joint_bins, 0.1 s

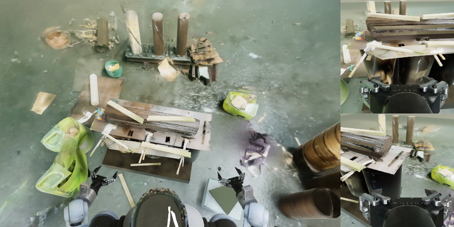R joints -112 76 72 136 19 -32 -38, 306 -335 618, 79 21 -57, 27 -96 3, 103. L joints 110 -78 -72 -135 -17 33 39, 301 336 602, 79 -21 -58, -25 -97 0, 103. Camera 31 -25 1736, 49 1 -87, 2 -100 0

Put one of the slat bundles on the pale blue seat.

132 125 125 126 130 127 126 255 128 128 128 128 128 128 128 255
